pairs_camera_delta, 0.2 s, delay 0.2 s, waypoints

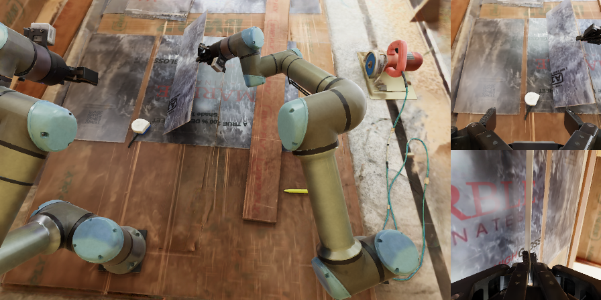R -111 -381 1164, -69 -1 72, -66 -40 -64, 3. L -392 -185 745, 4 -2 100, 100 6 -4, 88. Camera 992, -1 -47 -88

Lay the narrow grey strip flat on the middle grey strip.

R: position x=-15 y=+7 z=+3 rotation rx=-0.1 ry=-0.2 rz=+0.4 grip=-3 | L: position x=+0 y=+1 z=+0 rotation rx=-0.1 ry=+0.1 rz=+0.0 grip=-1
